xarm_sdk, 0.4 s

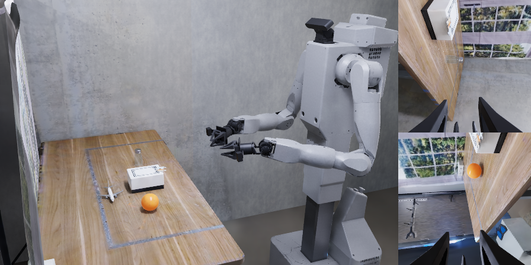R 652 -87 174, 83 52 -18, -15 -10 -98, 32. L 648 48 180, 88 -45 -16, 14 -7 99, 32. Base. Camera 1306 1667 914, -30 -89 -34, -95 31 0
right.set_servo_cartesian([652.5, -87.5, 173.5, -100.3, -0.6, -57.7])
right.set_gripper_position(301)
left.set_servo_cartesian([647.7, 48.0, 180.0, 99.0, 0.4, 63.1])
left.set_gripper_position(303)
base.move(0.0, 0.0, 0.0)

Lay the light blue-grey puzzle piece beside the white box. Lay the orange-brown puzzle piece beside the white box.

right.set_servo_cartesian([652.3, -87.2, 173.5, -100.3, -0.6, -57.6])
right.set_gripper_position(299)
left.set_servo_cartesian([647.7, 48.0, 180.0, 99.0, 0.4, 63.0])
left.set_gripper_position(295)
base.move(20.2, 0.0, -0.1)
